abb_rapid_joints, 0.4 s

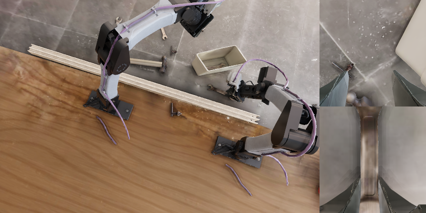R joints 5 94 40 -27 -46 -79, 248 -191 -2, 4 73 -69, 100 -6 0, 17. L joints -32 111 105 -50 3 0, 396 53 170, 44 -33 -83, -55 -84 4, 42. Camera -110 22 920, 20 7 -98, 34 -94 0
T_ROB_R: MoveAbsJ [4.6,94.4,40.2,-27.5,-46.2,-78.6], vmax, fine, tool0;
T_ROB_R: g_MoveTo 16.8;
T_ROB_L: MoveAbsJ [-32.0,111.0,104.6,-49.7,3.0,-0.4], vmax, fine, tool0;
T_ROB_L: g_MoveTo 42.4;

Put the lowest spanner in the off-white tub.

T_ROB_R: MoveAbsJ [4.2,83.9,45.1,-45.0,-44.2,-80.1], vmax, fine, tool0;
T_ROB_R: g_MoveTo 0.0;
T_ROB_L: MoveAbsJ [-26.1,109.4,102.7,-49.2,-1.7,-6.8], vmax, fine, tool0;
T_ROB_L: g_MoveTo 41.8;
